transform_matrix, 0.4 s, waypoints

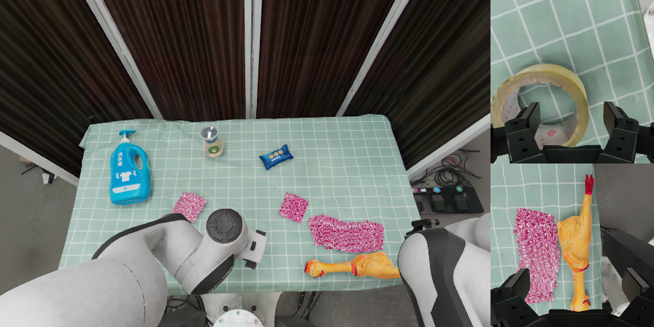R 288 -410 238, 0 0 -100, -100 -5 0, 85. L 299 20 65, 0 0 -100, -97 25 0, 60. Camera 198 -37 890, 42 5 -90, 8 -100 -2
right matrix: 0.047 -0.999 0.003 0.288 -0.999 -0.047 -0.002 -0.410 0.002 -0.003 -1.000 0.238; gripper: 0.085
left matrix: -0.246 -0.969 -0.002 0.299 -0.969 0.246 0.001 0.020 0.000 0.002 -1.000 0.065; gripper: 0.060

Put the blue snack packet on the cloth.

right matrix: 0.047 -0.999 0.002 0.288 -0.999 -0.047 -0.001 -0.410 0.001 -0.002 -1.000 0.238
left matrix: 0.059 -0.998 -0.004 0.450 -0.998 -0.059 0.006 -0.034 -0.006 0.004 -1.000 0.107; gripper: 0.072
